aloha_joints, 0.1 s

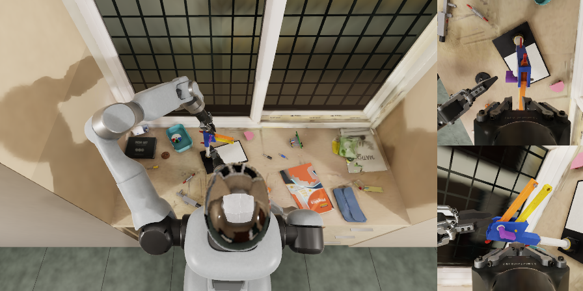R joints -51 77 -32 123 74 30 68, 458 85 261, 88 28 -39, -29 -36 -89, 0. L joints 117 65 -62 -85 104 -9 -57, 504 69 314, -6 -37 -93, 99 -16 0, 18. Camera -151 26 1309, 50 2 -86, 0 -100 -2
[2.036, 1.130, -1.081, -1.483, 1.821, -0.158, -0.996, 0.18, -0.889, 1.345, -0.552, 2.144, 1.294, 0.524, 1.190, 0.00]

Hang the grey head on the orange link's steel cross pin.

[1.987, 1.067, -1.054, -1.554, 1.856, -0.125, -1.003, 0.23, -0.930, 1.357, -0.545, 2.160, 1.265, 0.502, 1.188, 0.00]
